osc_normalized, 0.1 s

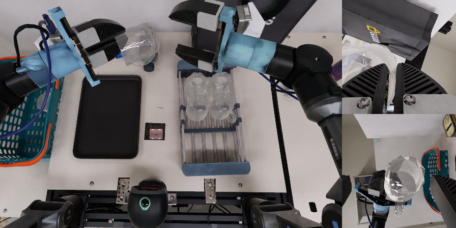R 384 -38 473, 39 91 -14, -7 -12 -99, 91. L 384 86 474, 58 -80 -14, 35 9 93, 7. Camera 108 -28 832, 28 1 -96, 1 -100 -1

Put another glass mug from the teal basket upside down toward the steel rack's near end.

[0.001, 0.001, -0.002, 0.000, 0.000, 0.000, -0.96, 0.001, 0.000, -0.003, 0.003, -0.006, 0.002, 1.00]
